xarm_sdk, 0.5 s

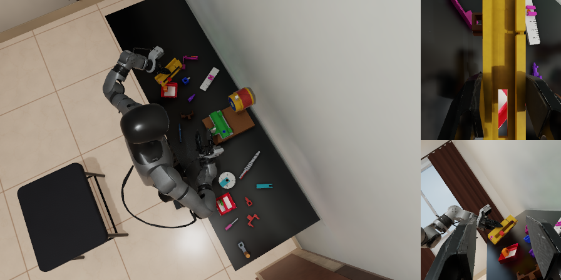R 210 1 187, 27 88 40, 83 -1 -55, 47. L 195 379 109, 65 -13 -75, 31 -86 41, 35. Camera 87 -322 1257, 12 25 -96, 90 -44 0
right.set_servo_cartesian([209.9, 1.5, 187.3, -54.2, -47.3, -45.0])
right.set_gripper_position(502)
left.set_servo_cartesian([194.8, 378.6, 108.5, 151.1, -31.0, 35.8])
left.set_gripper_position(374)

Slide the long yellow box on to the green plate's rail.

right.set_servo_cartesian([210.1, 1.4, 187.4, -54.2, -47.3, -45.0])
right.set_gripper_position(509)
left.set_servo_cartesian([204.7, 308.0, 138.5, 129.4, -37.1, 32.2])
left.set_gripper_position(0)
